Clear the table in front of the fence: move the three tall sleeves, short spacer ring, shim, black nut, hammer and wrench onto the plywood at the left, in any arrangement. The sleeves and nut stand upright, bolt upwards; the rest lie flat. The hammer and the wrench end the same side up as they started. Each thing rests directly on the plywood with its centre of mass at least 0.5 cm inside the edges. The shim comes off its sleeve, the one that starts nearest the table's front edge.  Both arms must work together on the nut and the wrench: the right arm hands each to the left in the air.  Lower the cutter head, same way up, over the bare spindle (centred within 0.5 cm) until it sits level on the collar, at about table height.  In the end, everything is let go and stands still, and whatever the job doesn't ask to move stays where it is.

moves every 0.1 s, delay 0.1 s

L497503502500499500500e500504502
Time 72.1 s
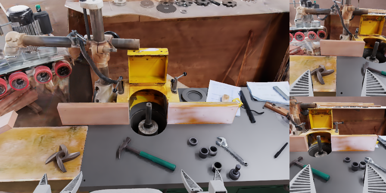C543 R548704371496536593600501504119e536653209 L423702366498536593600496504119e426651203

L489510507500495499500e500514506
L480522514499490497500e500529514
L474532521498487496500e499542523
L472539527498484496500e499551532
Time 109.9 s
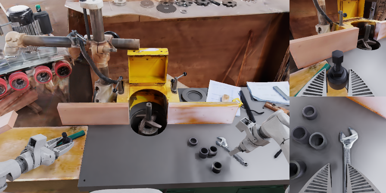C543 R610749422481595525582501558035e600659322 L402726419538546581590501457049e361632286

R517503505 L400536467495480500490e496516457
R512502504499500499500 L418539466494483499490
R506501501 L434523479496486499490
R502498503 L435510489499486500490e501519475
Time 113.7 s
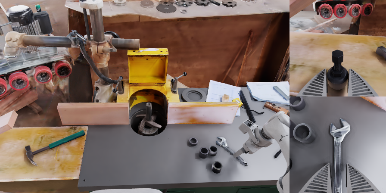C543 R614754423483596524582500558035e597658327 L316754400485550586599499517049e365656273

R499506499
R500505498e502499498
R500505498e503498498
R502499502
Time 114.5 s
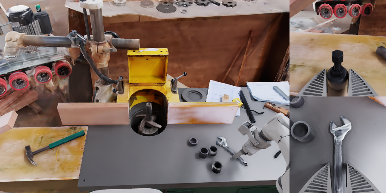C543 R614757423483596524582500557035e597658327 L316754400485550586599499517049e365656273

R499502500
R500502499
R500503499
R500503499
R500503499
R500504499
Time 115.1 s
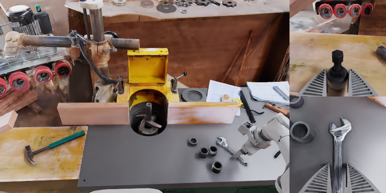C543 R614757423483596524582500558035e597658328 L316754400485550586599499517049e365656273

R500500500
hold
hold
hold
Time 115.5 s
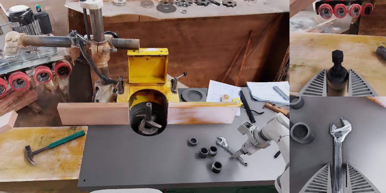C543 R614757424483596524582500558035e597658328 L316754400485550586599499517049e365656273

hold
R501500499
R501500499500500500466
R501500499500500500466
R501500499500500500483
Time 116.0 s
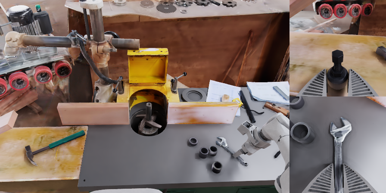C543 R614757424483596524582500558018e597658328 L316754400485550586599499517049e365656273

R501500499500500500483
R500500500500500500483
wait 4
R500492500 L500500500500499500520
R500484500 L500500500500499500520
R495472501501499500490 L501500500500500500515
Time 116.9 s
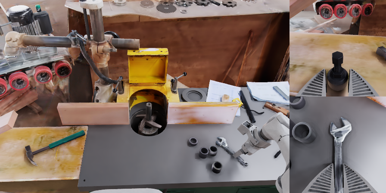C543 R614755422483596523581501558018e598657327 L316753401485549586598500517066e365656273

R489461504502497500490 L500502499
R466470505503490500490 L501496492
R447481507504485499490 L503490486
R436490506504482499490 L510484475499501500500
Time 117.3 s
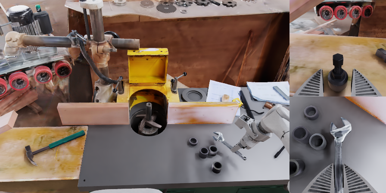C543 R601744424481595524573497568018e602653323 L315750399485548586598499518067e364652269

R435493505504482499490 L516481467498503500500
R435494506504481499490 L537484467497508501500
R436495505504481498490 L553486470497512502500
R433494507504481499490 L565492484498515503496
